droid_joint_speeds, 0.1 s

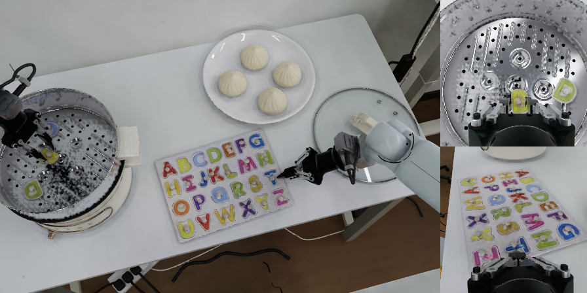R joints -30 36 -28 70 27 4 -52, 463 -220 14, 18 69 -70, 97 -24 1, 0. L joints 149 64 -80 -35 -33 -42 73, 610 303 163, -14 -15 -98, -74 68 0, 25. Camera 118 33 1071, 40 -11 -91, -26 -96 0

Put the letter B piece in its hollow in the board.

[0.00, 0.00, 0.00, 0.00, 0.00, 0.00, 0.00, 1.00, 0.03, 0.02, 0.00, 0.04, 0.01, -0.01, -0.03, 0.70]
